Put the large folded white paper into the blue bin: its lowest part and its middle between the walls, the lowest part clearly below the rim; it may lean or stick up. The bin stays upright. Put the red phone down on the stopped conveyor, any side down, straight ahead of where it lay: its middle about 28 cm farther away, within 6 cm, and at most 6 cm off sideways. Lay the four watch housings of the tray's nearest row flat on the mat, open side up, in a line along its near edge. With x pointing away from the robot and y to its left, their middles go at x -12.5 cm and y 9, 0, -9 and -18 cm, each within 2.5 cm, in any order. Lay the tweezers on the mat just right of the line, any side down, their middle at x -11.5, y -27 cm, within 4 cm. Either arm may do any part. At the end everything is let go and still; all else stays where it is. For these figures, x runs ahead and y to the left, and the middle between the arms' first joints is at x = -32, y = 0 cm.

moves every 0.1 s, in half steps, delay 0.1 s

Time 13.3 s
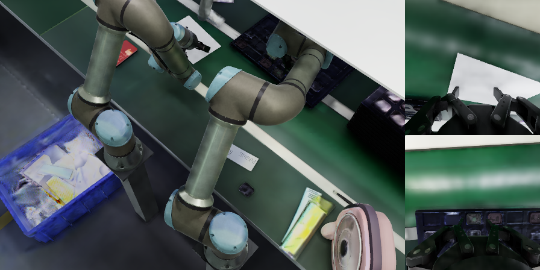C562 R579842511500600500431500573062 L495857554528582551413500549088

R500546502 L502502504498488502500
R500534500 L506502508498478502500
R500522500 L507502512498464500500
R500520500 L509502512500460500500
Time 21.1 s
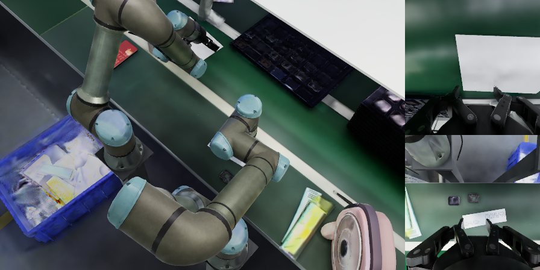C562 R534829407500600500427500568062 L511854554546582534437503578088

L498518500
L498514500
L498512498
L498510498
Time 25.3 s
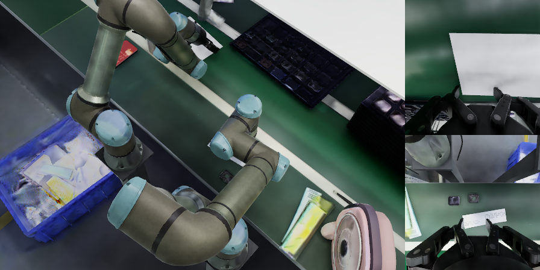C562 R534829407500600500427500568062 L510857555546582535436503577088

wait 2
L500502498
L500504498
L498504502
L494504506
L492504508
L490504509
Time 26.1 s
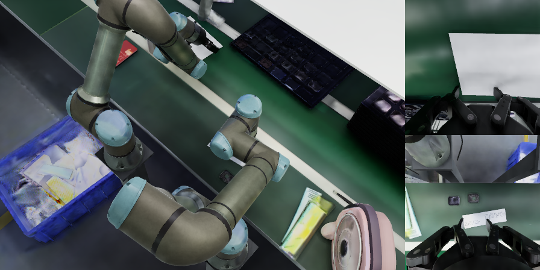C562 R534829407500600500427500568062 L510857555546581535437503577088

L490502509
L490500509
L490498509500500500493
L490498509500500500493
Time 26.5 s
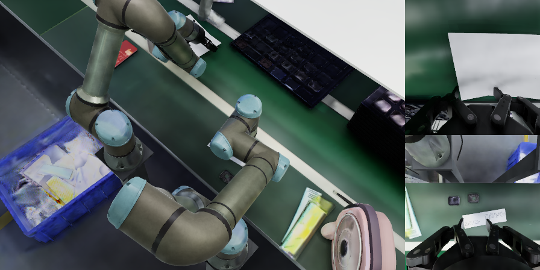C562 R534829407500600500427500568062 L509857557546582535437503577088

L490496509500500500486
L490494503498500502492
L492494510500500500486
L500500500500500500492
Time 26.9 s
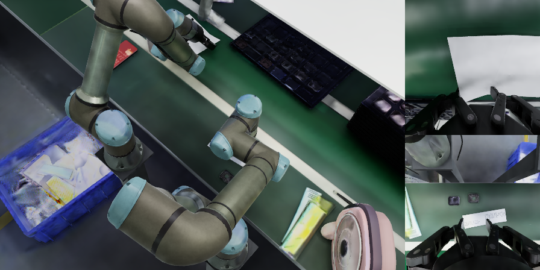C562 R534829407500600500427500568062 L507855557546582535437503577074

L500500500500500500493
L504502494
L503498486
L506500490
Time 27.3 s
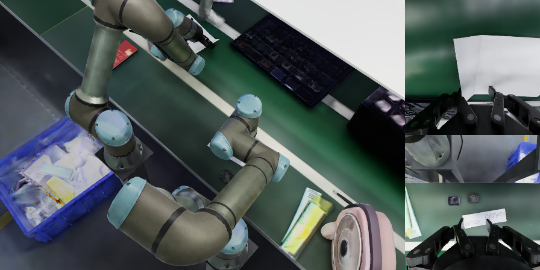C562 R534829407500600500427500568062 L507855557546581535437503577067

L502498492
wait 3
L502496500
L502492500
L500490500500500500482
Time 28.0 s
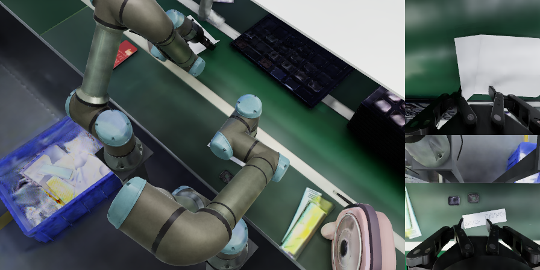C562 R534829407500600500427500568062 L507855556546582534437503577067

L500488500500500500482
L502486502500500500469
L502486502500500500484
L502484502502500500472
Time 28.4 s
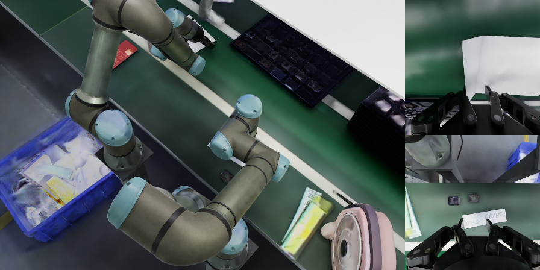C562 R534829407500600500427500568062 L507854556546582534437503577037

L502484502502500500484
L502484502502500500472
L502486502500500498485
L502484504500500498480
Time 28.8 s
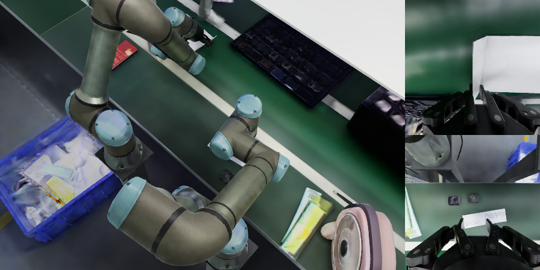C562 R534829407500600500427500568062 L507852556545582534437503577008

L502484502500500498492
L502484504502500500493
L502484502
L502486502
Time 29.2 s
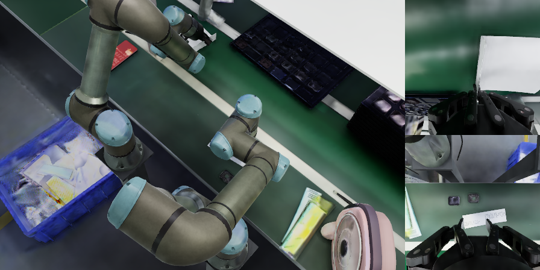C562 R534829407500600500427500568062 L507851556545582534437503577003

L502484502
L502486502
L502484502
L502484502
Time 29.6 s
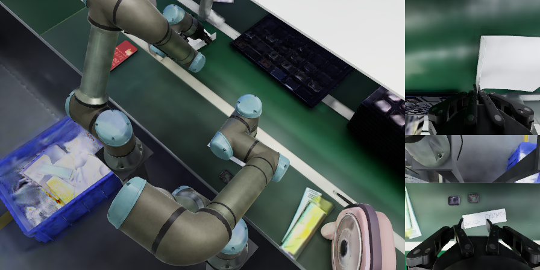C562 R534829407500600500427500568062 L507849556545582534437503577003

L502484502
L502484502
L502484502
L502474504
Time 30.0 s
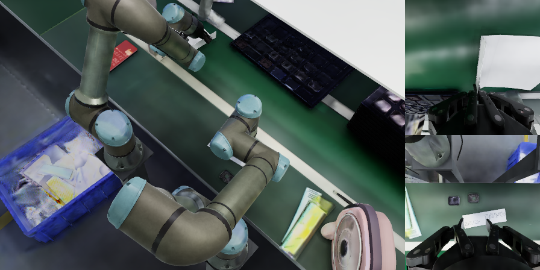C562 R534829407500600500427500568062 L507847556545582534437503577003

L504464504
L504454504
L502456502
L502470502
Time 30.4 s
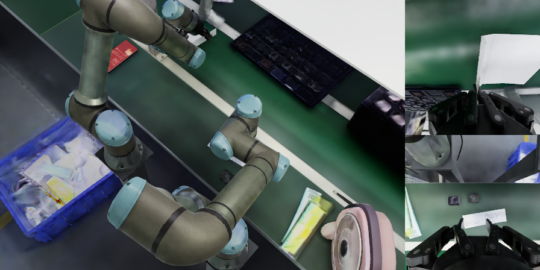C562 R534829407500600500427500568062 L507841556545582534437503577003

L502484502
L502492502
L502492502
L502494502
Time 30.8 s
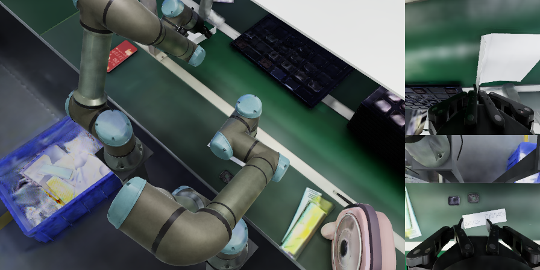C562 R534829407500600500427500568062 L507840556546582534437503577003

hold
hold
hold
R505502516 L504482496
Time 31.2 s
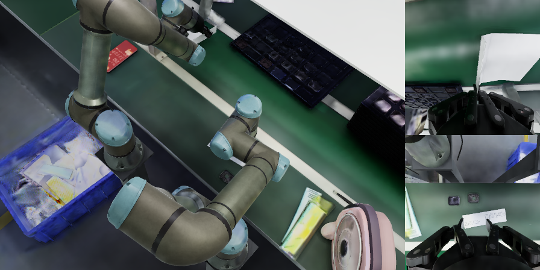C562 R534829407500600500427500568062 L508839556546582535437503577003

R510502533 L508464492
R522506575 L517418479
R529508606 L524384469502498500498
R537514638500502502500 L530348461
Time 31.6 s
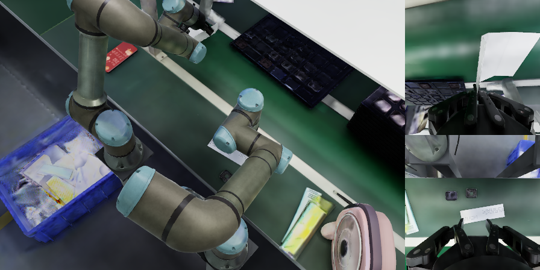C562 R537830419500600500427500568062 L510827553545582535437502577003

R539514648 L530340459502498502498
R542514654 L513350445500492504498
R542514654500502500500 L496366430500484504498
R542514654 L455410406498470506498
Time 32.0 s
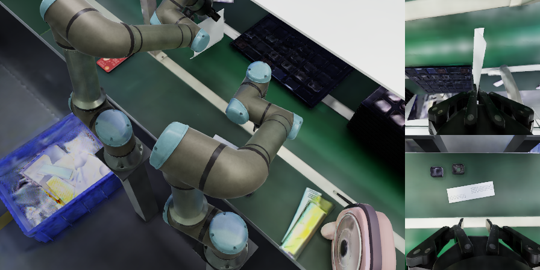C562 R545832446500600500427500569062 L513799543542583538433501574002

R540514654500504500500 L424446388494460508498
R540514652 L396482373490452509498
R542516652 L388492370490450507498
R542516654500502500500 L384498370490450505498
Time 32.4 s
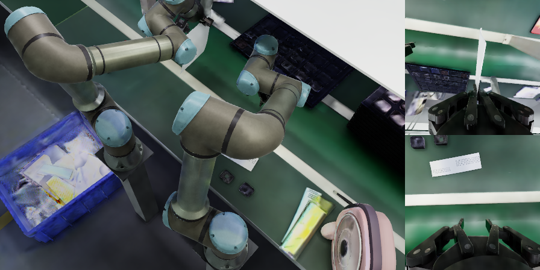C562 R553834475500600500429500570062 L497792521526587543415500552002

R540516654 L382498370488450505498
R540516654 L372498383486448505498
R540516652498502500500 L361500397486446505498
R539516642 L343500446484446503498
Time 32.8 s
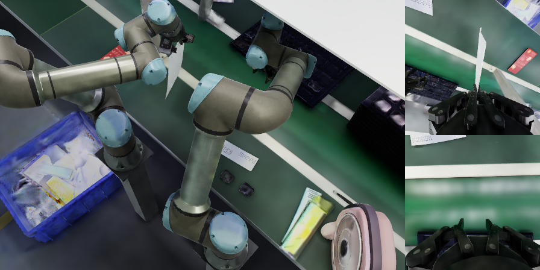C562 R561837504500600501429500571062 L473791499509591541402500522002

R535516632498504500500 L335498484484448501498
R527514593 L330498532482450499498
R517510565 L335498550484454499498
R507506524 L337500564484458499498
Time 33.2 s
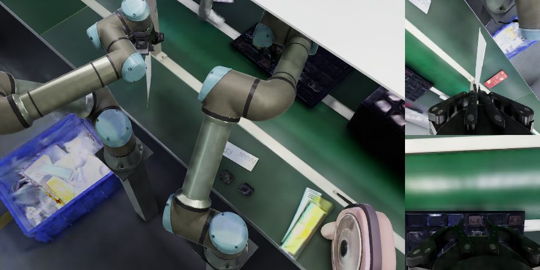C562 R566839523500600500431500572062 L443791501497595532401500490002

R503504510 L339500562486460497498
L335500552488460495498
L332504542488460495498
L329508519492462498498
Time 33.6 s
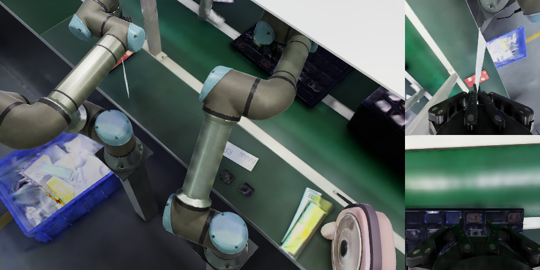C562 R566839524500600500430500572062 L412791511492597523407500465002

L327510507494464498498
L329512483498468500498
L329516471500470500498
L334520452504474502498
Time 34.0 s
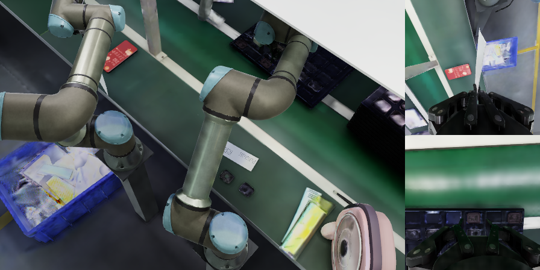C562 R566839524500600500431500572062 L381792509488597519416500445002

L335522444504474502498
L341530434504476504498
L343538432504476504498
L353560429506480506498
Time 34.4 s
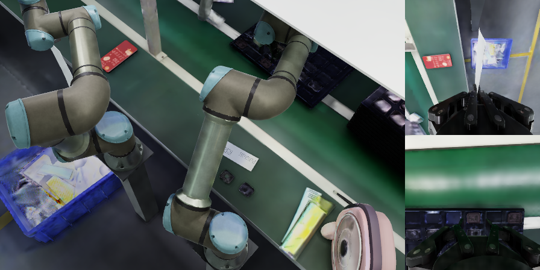C562 R566839524500600500431500572062 L351797498482596520426500433002

L359576427508482506498
L382602424508484508498
L396616423508486508498
L422636424508490508498
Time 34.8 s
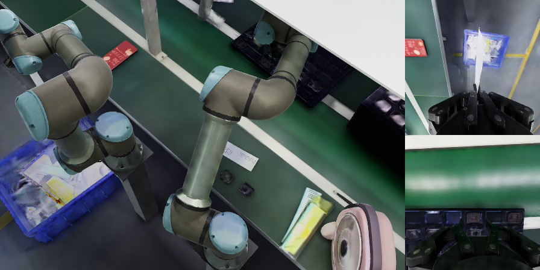C562 R566839524500600500431500572062 L328813485475594522434500425002

L436646425508492508498
L456656428507496510498
L463658430507496510498
L469660430507498510498
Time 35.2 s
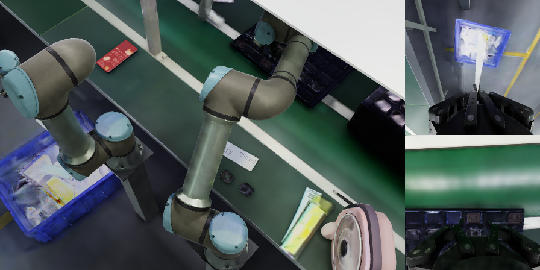C562 R566839524500600500431500572062 L317841472468591527436500423002

L467660430508496508498
L469662430508498508498
L469660430508498508498
L473652435508498508498
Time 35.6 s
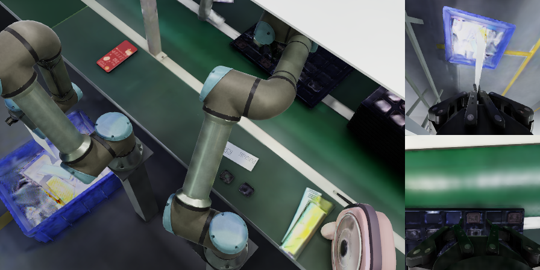C562 R566839524500600500431500572062 L311870460462587531438500422002

L471642438508498508498
L480604455506498506498
L488572467
L497530488
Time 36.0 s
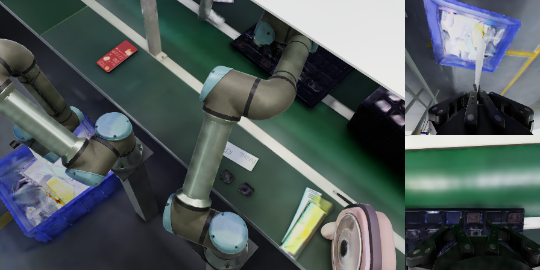C562 R566839524500600500431500572062 L307890451457584534439500421002

L498514494
hold
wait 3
R498512500 L500516498
R498524500 L498534496
